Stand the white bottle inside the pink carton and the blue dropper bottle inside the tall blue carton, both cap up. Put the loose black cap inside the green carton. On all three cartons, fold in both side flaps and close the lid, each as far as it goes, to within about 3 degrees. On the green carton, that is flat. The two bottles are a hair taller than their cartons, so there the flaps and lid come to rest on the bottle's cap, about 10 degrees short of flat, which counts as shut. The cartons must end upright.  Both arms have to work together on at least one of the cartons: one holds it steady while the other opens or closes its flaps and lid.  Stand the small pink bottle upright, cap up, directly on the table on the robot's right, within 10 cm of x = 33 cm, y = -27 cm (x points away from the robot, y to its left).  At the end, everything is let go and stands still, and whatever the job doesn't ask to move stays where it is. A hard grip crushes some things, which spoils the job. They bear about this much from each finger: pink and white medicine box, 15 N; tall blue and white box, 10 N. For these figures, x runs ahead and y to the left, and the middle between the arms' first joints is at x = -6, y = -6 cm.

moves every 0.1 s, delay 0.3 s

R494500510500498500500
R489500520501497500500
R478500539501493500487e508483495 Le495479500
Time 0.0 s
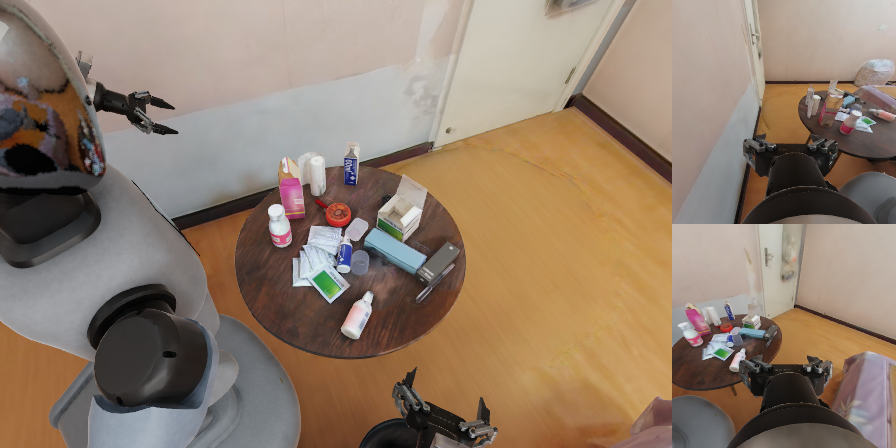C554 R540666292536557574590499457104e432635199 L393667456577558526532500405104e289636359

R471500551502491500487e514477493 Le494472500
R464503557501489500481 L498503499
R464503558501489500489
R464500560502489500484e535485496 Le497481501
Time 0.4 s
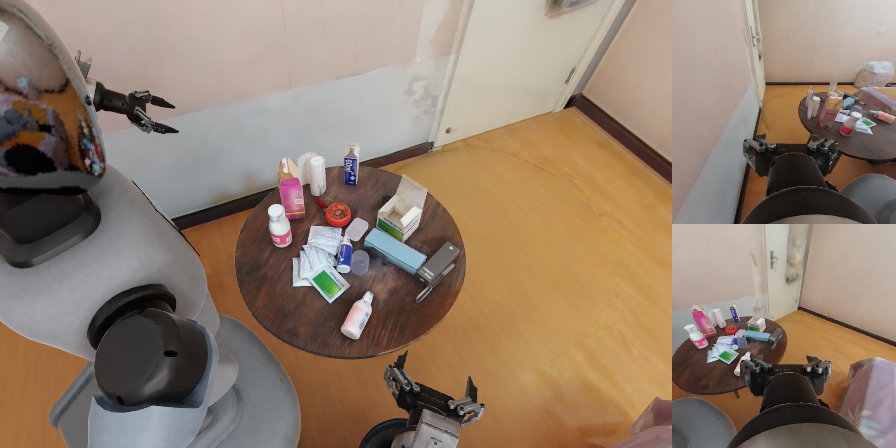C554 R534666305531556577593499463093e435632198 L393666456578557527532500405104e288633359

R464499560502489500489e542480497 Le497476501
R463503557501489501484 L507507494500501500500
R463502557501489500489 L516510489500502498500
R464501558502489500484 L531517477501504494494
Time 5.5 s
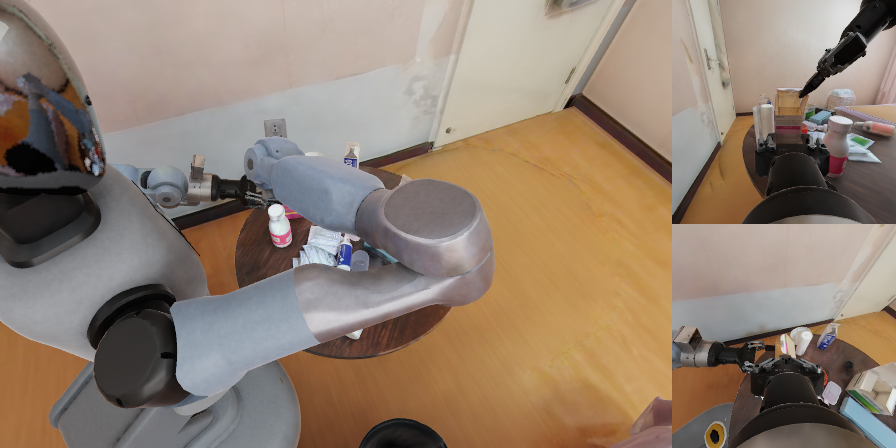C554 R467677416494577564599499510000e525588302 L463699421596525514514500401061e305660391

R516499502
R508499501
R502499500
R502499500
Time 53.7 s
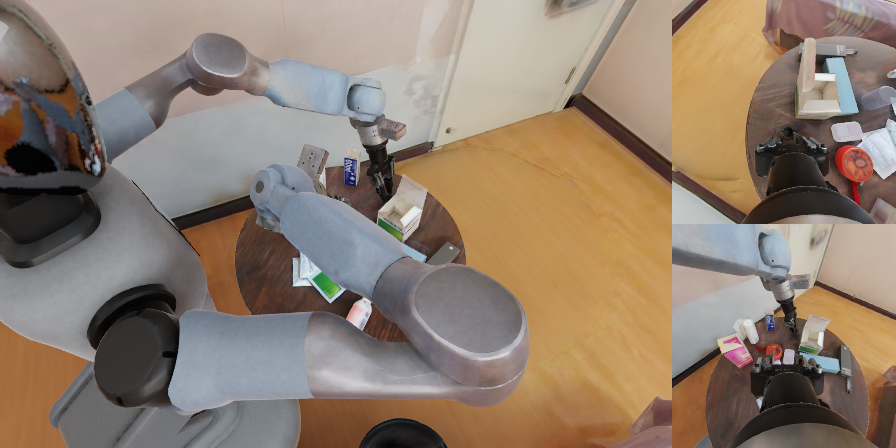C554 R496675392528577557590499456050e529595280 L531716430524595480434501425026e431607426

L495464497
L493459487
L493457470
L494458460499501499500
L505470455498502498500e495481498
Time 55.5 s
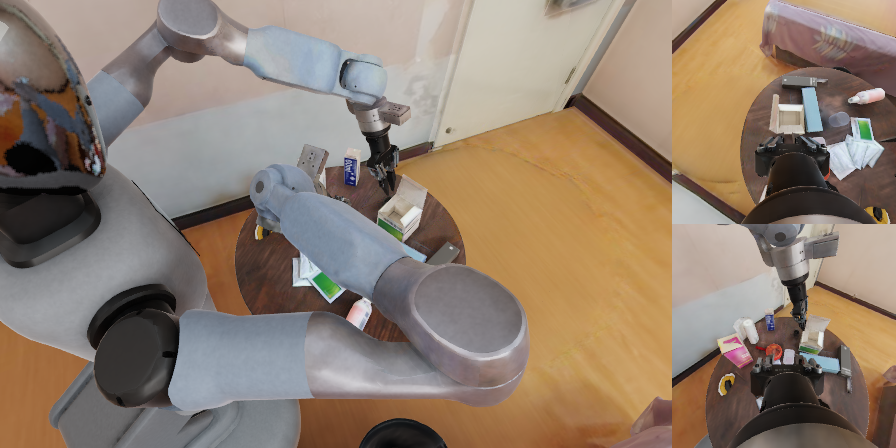C554 R496675392528577557590499456050e529595280 L530693417526594479434501425024e426593427

L498513525501499501508
L499507512
L499504504
L499502500
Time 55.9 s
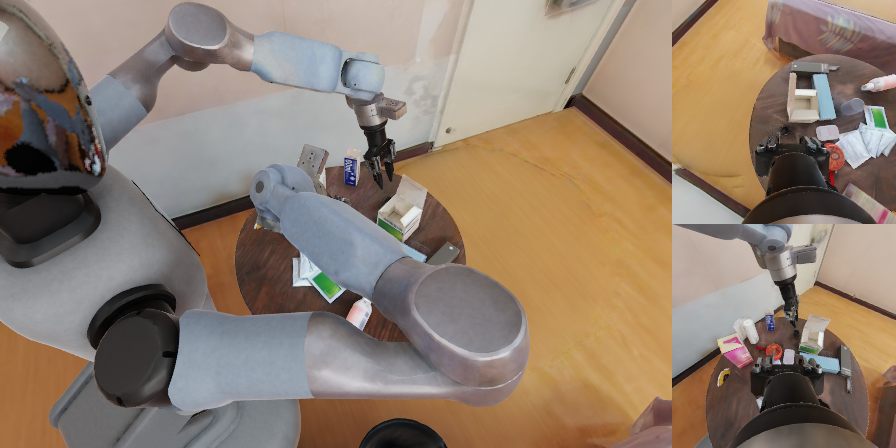C554 R496675392528577557590499456050e529595280 L529699429525595480434501425042e427597428

L499502499
L499502500
L499502500
L499502500
L499502499
L499502499
L499502499
L499502499
L499502499
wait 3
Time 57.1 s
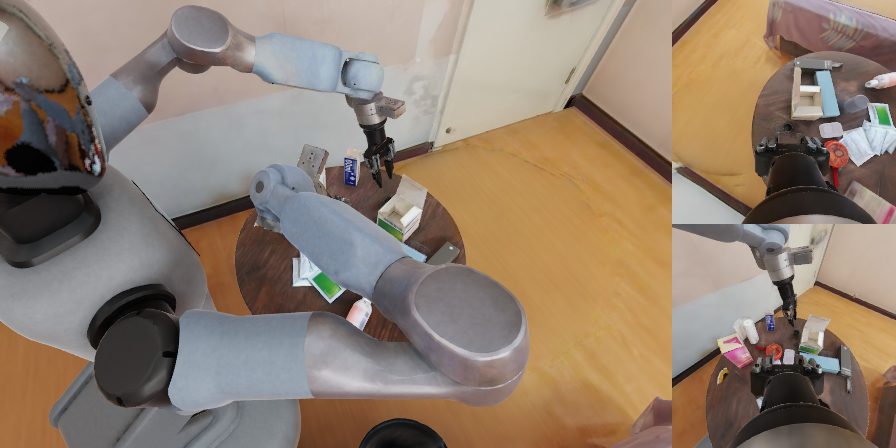C554 R496675392528577557590499456050e529595280 L528700430524595480434501425042e427598428

hold
L502509498
L504519496
L504527493
L505528493
L504523495
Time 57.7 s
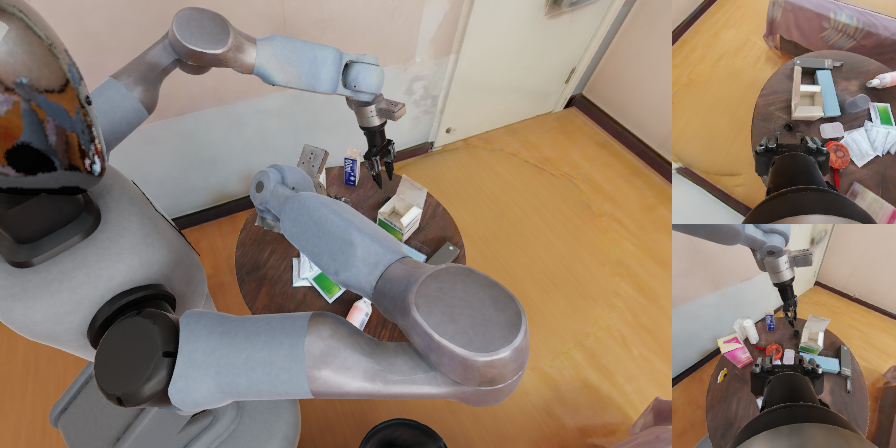C554 R496675392528577557590499456050e529595280 L529704429524595480434501425042e428600427

L504517497
L504512499
L504511499
L502507500500500500492e501511500
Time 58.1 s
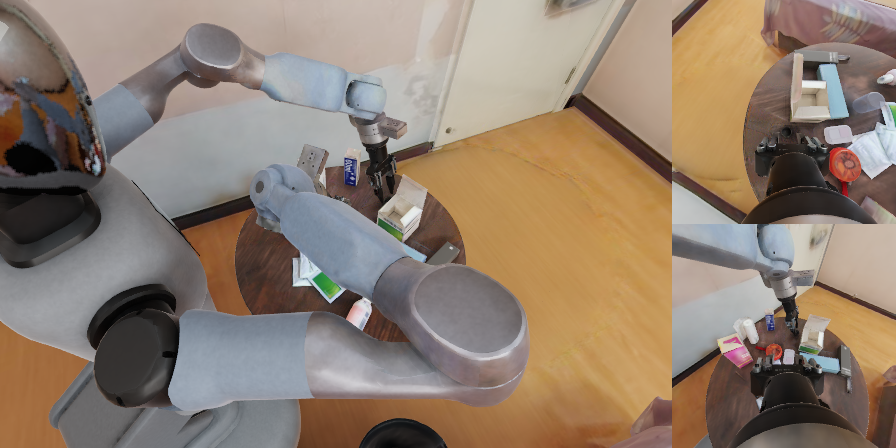C554 R496675392528577557590499456050e529595280 L530713427524595480434501425042e431606426

L501502501500500500492e499508502
L501498500499499500484
L501498502499499500484
L500499502499500500486
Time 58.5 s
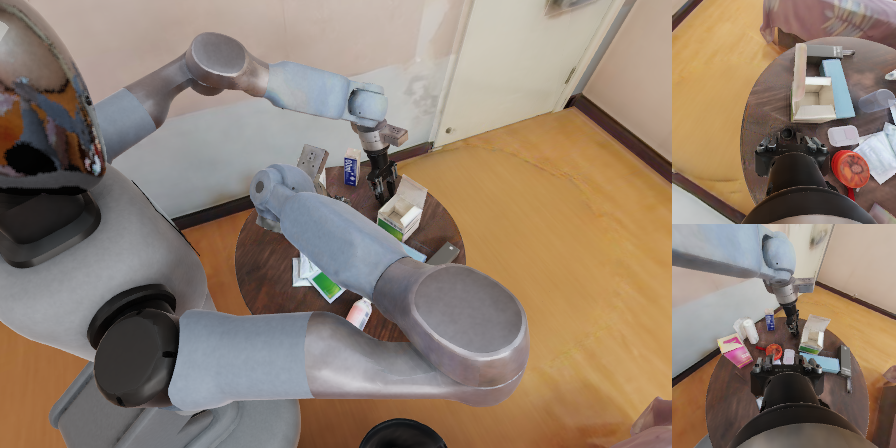C554 R496675392528577557590499456050e529595280 L531717426524595480433501426036e432609425

L501499501500500500492
L501499500500500500493
L501499500500500499493
hold
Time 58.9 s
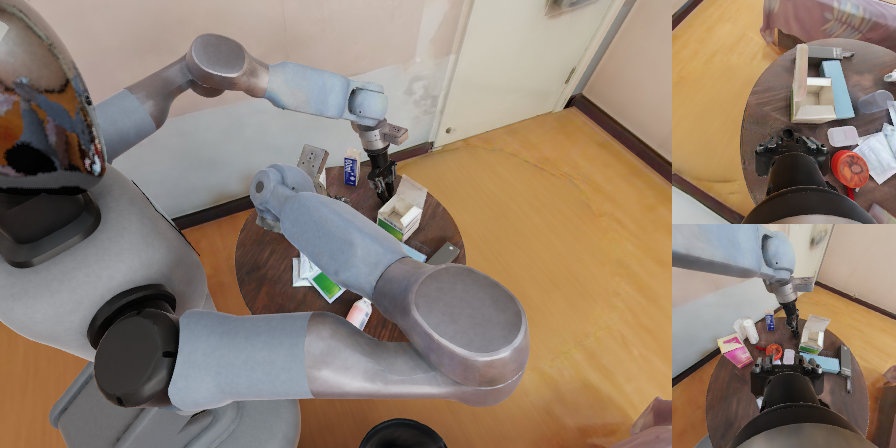C554 R496675392528577557590499456050e529595280 L531716427523595479433500425027e432610426

hold
hold
hold
hold
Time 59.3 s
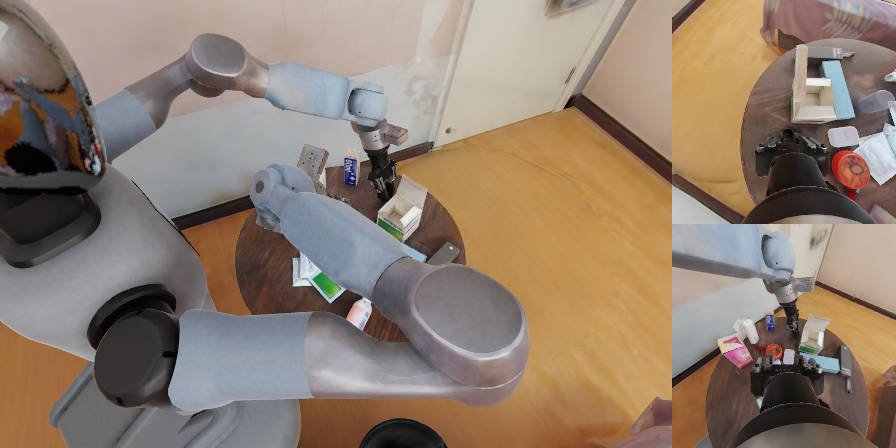C554 R496675392528577557590499456050e529595280 L531716426524595480433501426027e432609426

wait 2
L498488502
L496478504
L494463498
L491456489
L493454475499501499490
L495457467
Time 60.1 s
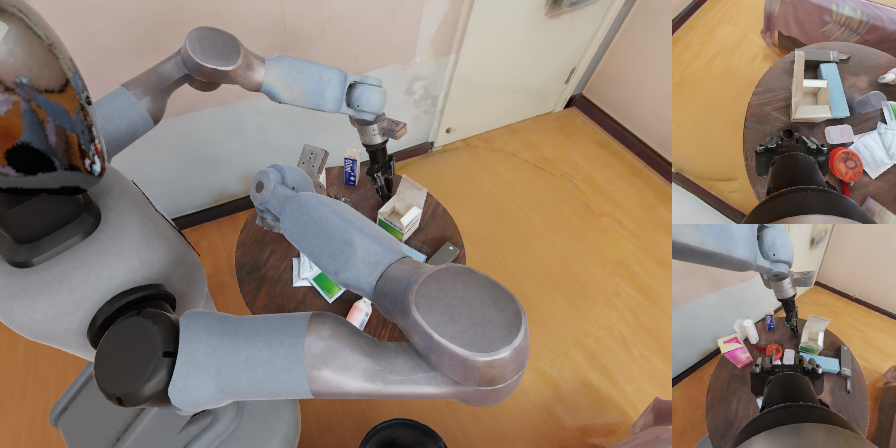C554 R496675392528577557590499456050e529595280 L529709427524595480434500425027e429604428

L506472462499502499490
L518484461499502498490
L520495467
L517498474
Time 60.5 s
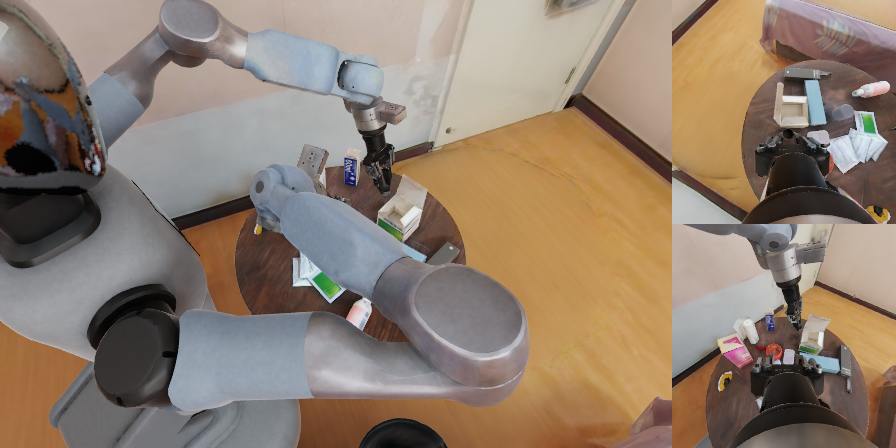C554 R496675392528577557590499456050e529595280 L528695418525595479434500425027e425595429

L510500489
L504500497
hold
hold
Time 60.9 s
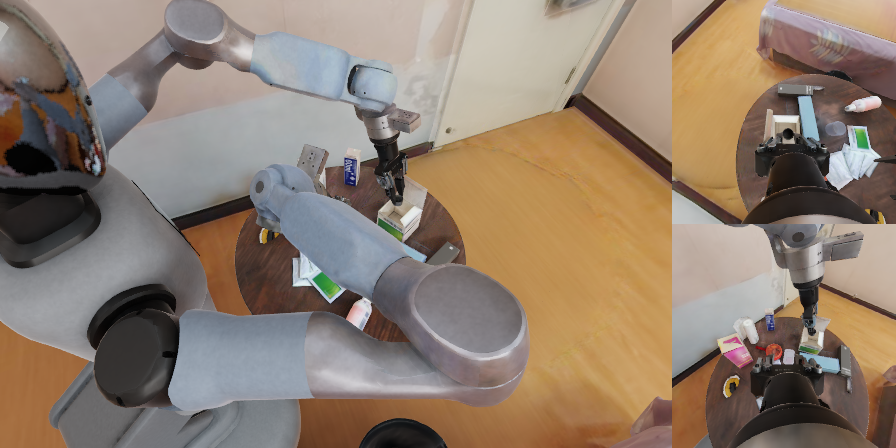C554 R496675392528577557590499456050e529595280 L534692407526594477432501426027e429594425

hold
L502509499
L504517498
L505524495499500500490
L506527495
L506529495
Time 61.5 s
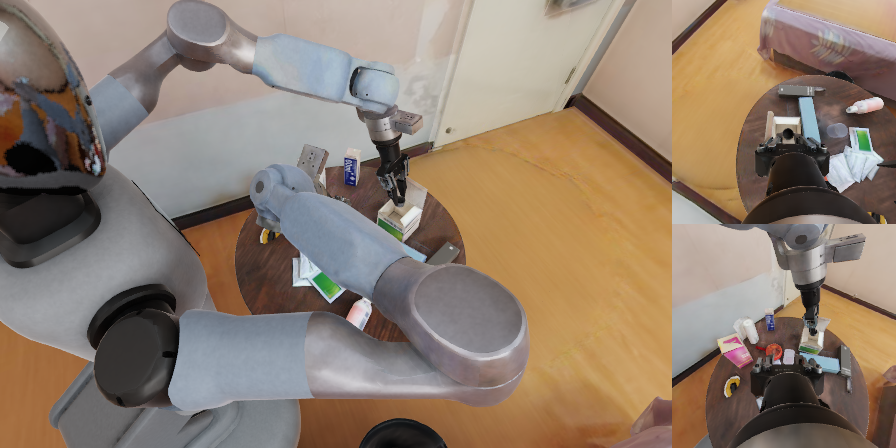C554 R496675392528577557590499456050e529595280 L535694406526594477433501426027e430596424

L506530494
L505528495
L504525496
L503514498500500500514e506505495
